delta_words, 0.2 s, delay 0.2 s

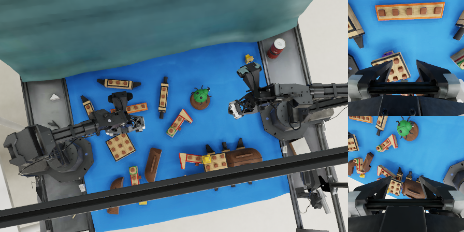R 227 1125 262, -34 94 -1, 86 31 40, 66. L -196 1306 222, -4 100 0, 98 4 17, 53. Camera 1399, 0 98 21, 100 0 0

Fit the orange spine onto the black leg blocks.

R left 1 down 9 tipright 2 open 1 L left 49 down 2 away 86 ccw 2 tipright 2 open 1
